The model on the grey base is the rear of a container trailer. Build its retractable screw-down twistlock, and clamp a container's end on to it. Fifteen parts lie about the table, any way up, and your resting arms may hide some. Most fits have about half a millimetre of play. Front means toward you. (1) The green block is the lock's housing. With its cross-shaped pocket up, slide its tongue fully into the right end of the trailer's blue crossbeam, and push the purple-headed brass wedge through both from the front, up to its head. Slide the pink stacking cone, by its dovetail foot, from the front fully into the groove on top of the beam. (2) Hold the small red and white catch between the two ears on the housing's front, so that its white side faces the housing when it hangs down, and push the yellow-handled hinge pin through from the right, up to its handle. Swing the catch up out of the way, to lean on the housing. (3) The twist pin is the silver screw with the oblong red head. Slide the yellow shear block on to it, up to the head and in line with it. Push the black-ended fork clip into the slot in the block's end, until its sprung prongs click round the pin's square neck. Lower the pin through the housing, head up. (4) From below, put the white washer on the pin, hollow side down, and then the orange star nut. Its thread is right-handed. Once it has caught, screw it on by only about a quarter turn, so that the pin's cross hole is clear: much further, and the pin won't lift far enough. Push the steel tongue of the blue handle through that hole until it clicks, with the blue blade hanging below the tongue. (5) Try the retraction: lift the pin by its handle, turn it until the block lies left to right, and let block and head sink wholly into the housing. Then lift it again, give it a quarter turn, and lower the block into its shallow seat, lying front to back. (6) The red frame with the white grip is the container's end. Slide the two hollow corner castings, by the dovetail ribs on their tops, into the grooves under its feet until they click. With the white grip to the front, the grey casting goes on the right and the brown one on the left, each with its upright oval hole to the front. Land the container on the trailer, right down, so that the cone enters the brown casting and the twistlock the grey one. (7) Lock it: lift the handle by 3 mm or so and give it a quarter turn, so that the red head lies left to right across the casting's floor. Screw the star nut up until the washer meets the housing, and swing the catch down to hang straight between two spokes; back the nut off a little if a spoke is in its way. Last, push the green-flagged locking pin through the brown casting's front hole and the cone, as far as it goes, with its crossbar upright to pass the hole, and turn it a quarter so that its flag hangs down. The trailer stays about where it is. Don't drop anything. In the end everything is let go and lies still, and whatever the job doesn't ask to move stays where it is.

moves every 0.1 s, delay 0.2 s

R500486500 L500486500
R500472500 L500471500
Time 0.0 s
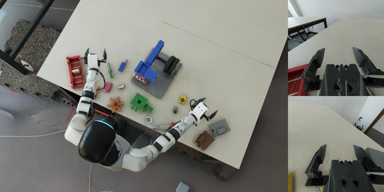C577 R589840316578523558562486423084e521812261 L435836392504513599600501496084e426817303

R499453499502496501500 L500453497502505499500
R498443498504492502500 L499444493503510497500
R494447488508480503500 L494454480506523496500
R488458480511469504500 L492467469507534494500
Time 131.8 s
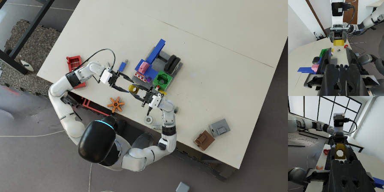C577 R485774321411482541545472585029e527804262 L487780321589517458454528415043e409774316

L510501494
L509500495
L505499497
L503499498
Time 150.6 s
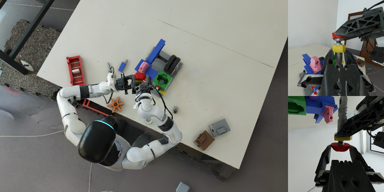C577 R495776336486535593403476494054e531782270 L497783333593467515512488401029e411793316

R496516498497498499490 L498485500503500495490
R500500500500500500490 L500500500500500500490
R500500500 L500500500
hold
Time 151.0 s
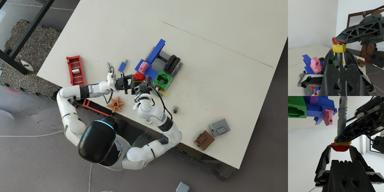C577 R494778336485535592403476493054e531783270 L496782333593466515512489401029e411793316

R500502500
R500502500
R500502500499500500514
R500502500500500500510
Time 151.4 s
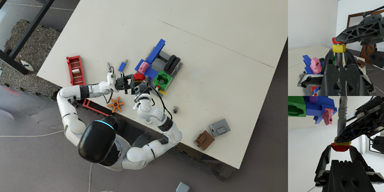C577 R494777336485535592403477493054e531783270 L496782333592465515512489401029e411793316

R500501499500500500507
L500502501
R500496491 L500502501
R502493484
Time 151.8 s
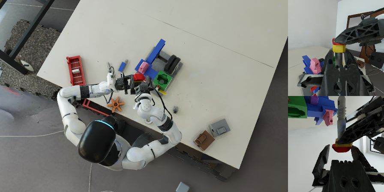C577 R495778336485536592403476494063e531783269 L496782332592464515512489401029e412793316

R503492478
R502492477
R501495484
R499498493
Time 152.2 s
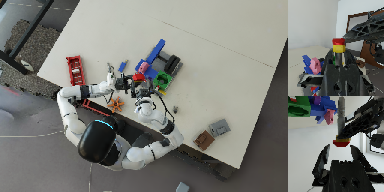C577 R496776331486535592403477494063e533782267 L496782333592465515512489401029e412793316

hold
hold
hold
R504501500499503509466
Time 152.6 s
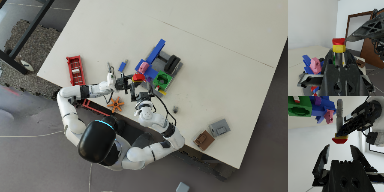C577 R496775328485535592403477493063e534782265 L496782333592465515512489401029e411793316

R508500500498505517466
R513500501498509528480
R516500501497511535500
R519506501496513539500
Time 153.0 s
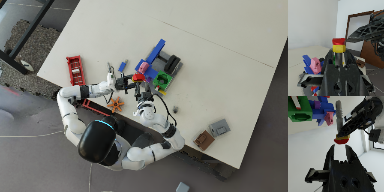C577 R498776328484535592408460500030e534786263 L496782333592465515512489401029e411793316

R520509500495513539500
R520515499493514538500
R520518498493514538500
R519523496492514538500
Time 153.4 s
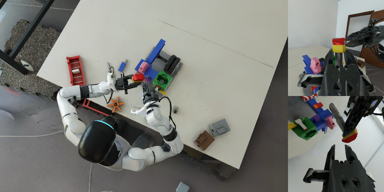C577 R504780328484535592434427516030e533794260 L496782333592465515512489401029e411793316

R519525495491514537500
R519527494491515536500
R519529493491515536500
R519531491492516536500
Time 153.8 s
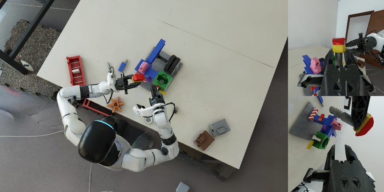C577 R513791327484539591485408537030e529805254 L496782333592465515512489401029e411793316

R519531490492517535500
R518531489492519535500
R518532488492519534500
R518533486493521533500
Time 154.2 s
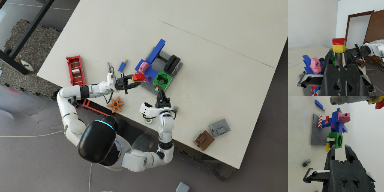C577 R519802324485542589529415545030e524813249 L496782333592465515512489401029e411793316

R519535484493522532500
R519536482493524531500
R519536480493525530500
R519538477493527529500
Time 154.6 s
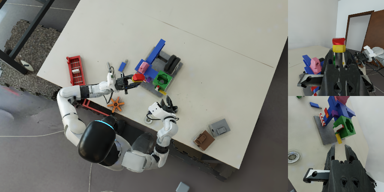C577 R526815318491546588572442538030e516819245 L496782333592465515512489401029e411793316

R520539475492528527500
R520540472491529525500
R520541471491530523500
R518538471491529519500
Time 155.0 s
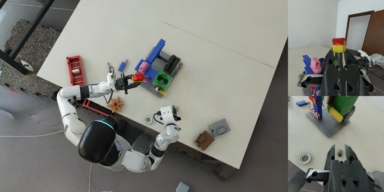C577 R534831309504555584598481508030e507824242 L496782333592465515512489401029e411793316

R516534472491526515500
R509519482493515507500
R503508491496506502500
R500501498
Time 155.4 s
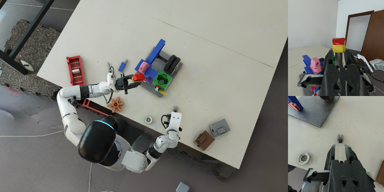C577 R540843300516565574597502477030e503825241 L496782333592465515512489401029e411793316

hold
R498499500
R498498501
R498498501
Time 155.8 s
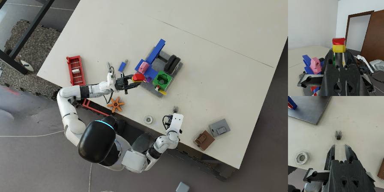C577 R541844299517566573597502475030e502825241 L496782333592465515512489401029e411793316

hold
hold
hold
hold
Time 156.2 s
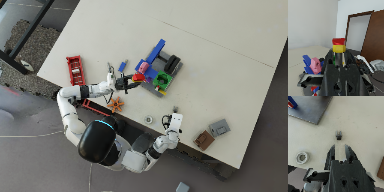C577 R540843299517566573597501476030e502825241 L496782333592465515512489401029e411793316

hold
R501506507500499500500
R502512514500497500500
R502516518
R502517519
R500512516
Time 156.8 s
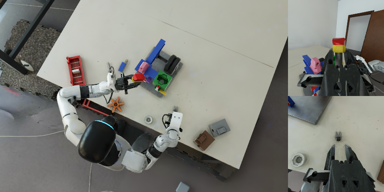C577 R542846302518566573598498478030e502825243 L496782333592465515512489401029e411793316

R500508511
R499503507
R498501505
R498499504
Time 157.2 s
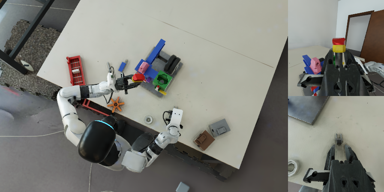C577 R542850305517567572598498478030e502825245 L496782333592465515512489401029e411793316

R497499503
R497499503
R497499503
R498499503
R499499502
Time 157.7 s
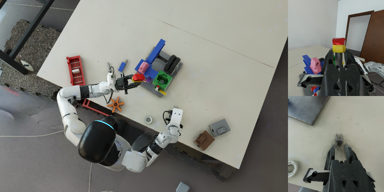C577 R542850306517566573598499479030e502825246 L496782333592465515512489401029e411793316

hold
hold
hold
R500500500500500500470
R500500500500500500470
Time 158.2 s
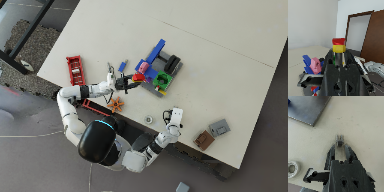C577 R542850306516566573598500479030e502825246 L496782333592465515512489401029e411793316

R500500500500500500485
R500500500500500500487
R500500500500500500487
R500500500500500500487
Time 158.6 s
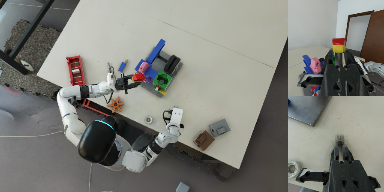C577 R542850306516566573598500479013e503825246 L496782333592465515512489401029e412793316

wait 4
R500489499 L501497496502503498490
R499479498 L502495492504506494490
R502471500497497486490 L504493486506510490490
R506470502495494472490 L505492483508513488490
R507472505495493463490 L507494481506516489490
R508474505497494459490 L508498480504518492490
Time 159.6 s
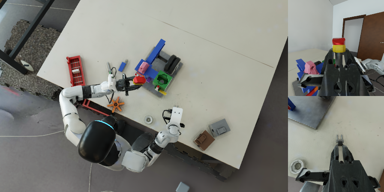C577 R542842307521565573598488483013e505825245 L498780327590456501499494400029e415796316

R506474506499494458490 L509502481500520495490
R506472506500495457490 L509504482499520498490
R504469506502495457490 L509505482498521500490
R502468505504496457490 L508506482498521500490
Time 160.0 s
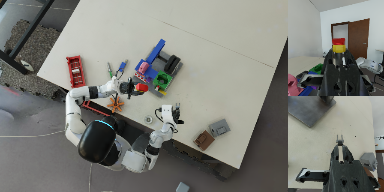C577 R544834309544551574582444490013e504825240 L502781318584450477473499404029e422799316

R499467503506496457490 L507506481499521500490
R496467502506495457490 L506506481499521500490
R493467500507495457490 L504505483501519499490
R490467499508494458490 L503504485501517499490
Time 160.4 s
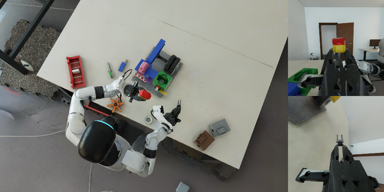C577 R545825310558525578551415489013e503824235 L504783311576450458451499413029e428800316

R487467497509493459490 L502502493501509499490
R486468496509493459490 L501500499499503500490e504505497
R484469494510492459490 L501498501e500506497
R482471492510491460490
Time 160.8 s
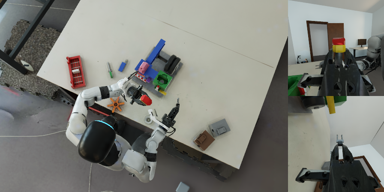C577 R542814310555487583505402482013e504822229 L505785306567450445437501422029e434801315

R481473491509490460490 L501499498
R481473490510490461490
R481474488510490461490
R480475487511489461490
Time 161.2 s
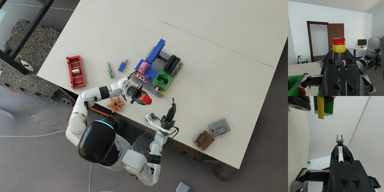C577 R536803308531455584464413467013e509819226 L505784307567450445437501422029e434802315

R480476487511488461490
R480477486511487462490
R480478486511486463490
R480479485511486463490
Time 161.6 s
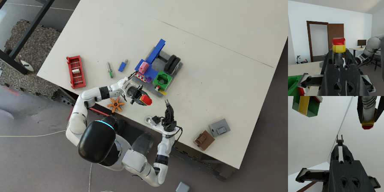C577 R527792303488437577434447446013e517814226 L505784306567450445437500423029e434802315

R479481486511486463490
R478482486511486463490
R479487494508490472490
R481492502506494481490
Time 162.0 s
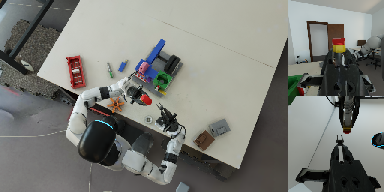C577 R520786299451440563432482429013e524810229 L505784306567449445437500423029e434802315

R489496503503498491490
R496498501501500495490e504495502
R502499499
R503498500
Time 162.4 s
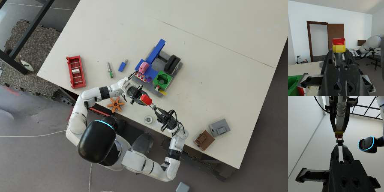C577 R512783299433448554437501422013e527807232 L505784306567449445437500423029e434802315

R504497499
R504497500
R504497499
R503498500
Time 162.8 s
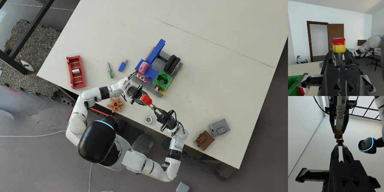C577 R513783299433449554437501423013e528806232 L505784306567449445437500423029e434802315

R502499500
hold
hold
hold
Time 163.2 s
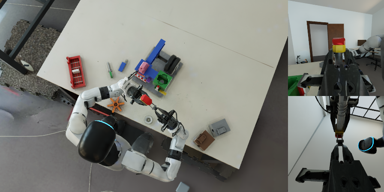C577 R513783299433449555436502423013e528806232 L505784306567449445437500423029e434802315

R501503500501500502490
R501505500501499505490
R499504501501499504490
R496502502
R495500503
R494501503e504495502
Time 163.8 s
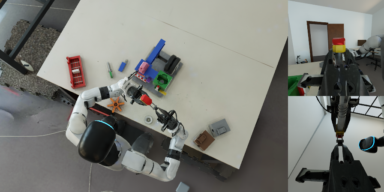C577 R514784299436446554436500424013e527807232 L505784306567449445437500423029e434802315

R493501503e505494502
R494500503
R496499502
R497500501
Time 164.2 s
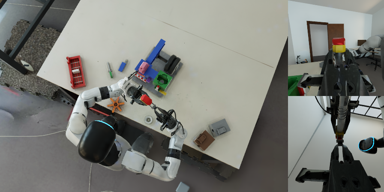C577 R513784300435446554436500423013e528806232 L505784306567449445437500423029e434802315

R497500501
R497500501
R497500501
R500500500500500500490 L500500500
hold
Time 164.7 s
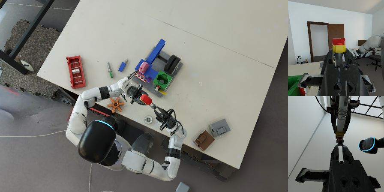C577 R512784300436446554435500424013e528806233 L505784307567449446437501422029e434802315

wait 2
R502499498500499500490
R504497497500498501490
R506496496500497501490
R505497497
R503499498
